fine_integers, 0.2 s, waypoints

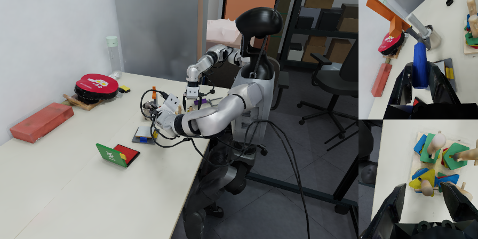R 232 -51 74, -8 25 -97, 96 29 0, 54. L 334 127 147, 61 -71 -36, -67 -21 -72, 20. Camera -16 792 627, 28 -77 -57, -94 -35 0
23241,-5100,7395,-17398,-23440,-2246,5359,33432,12660,14736,-16697,19710,-17804,1993

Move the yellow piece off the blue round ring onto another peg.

23191,-4997,6660,-17169,-23587,-2212,5174,33427,12666,14726,-16689,19716,-17820,768
